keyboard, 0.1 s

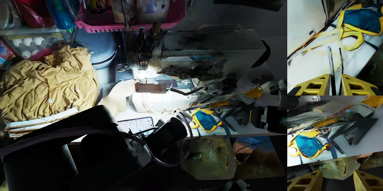R 372 446 188, 6 87 50, 99 0 -11, 37. L 136 581 194, 53 65 54, 72 -2 -69, 12. Camera 639, 3 87 50, 100 -3 0

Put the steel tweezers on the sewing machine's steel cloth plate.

L> a16 r9 w2 i1 e1 l1 x3
